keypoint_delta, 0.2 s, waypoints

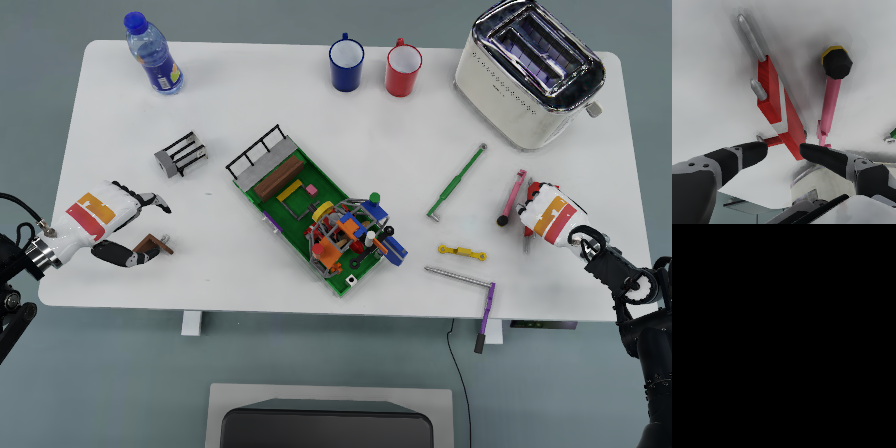R 392 955 312, 18 86 47, -87 -8 49, 22, tips -8 109 204, -9 155 207, -16 119 145, -37 123 145, -55 128 144. L -290 799 233, 55 83 -4, 39 -22 89, 63, tips -16 104 186, -13 192 188, 1 134 131, 21 141 129, 39 150 128. Camera 1023, 0 96 29, 100 0 0

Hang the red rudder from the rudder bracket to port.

R504515506505501495496500501t500500500m500500500 L500500500502499504498502495t500501500i500499500
